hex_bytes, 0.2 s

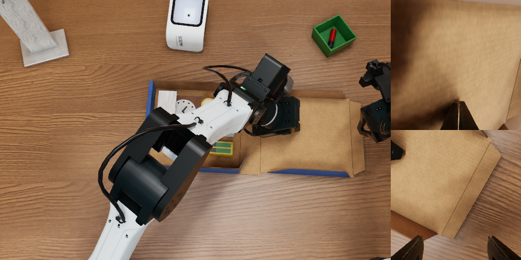R 315 786 275, -17 98 10, 92 12 38, 53. L 186 891 309, 66 75 -2, 75 -66 -4, 0. Camera 905, -4 95 32, 100 4 0

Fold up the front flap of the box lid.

8808C78718D279DAAE718800800800800800800FFF
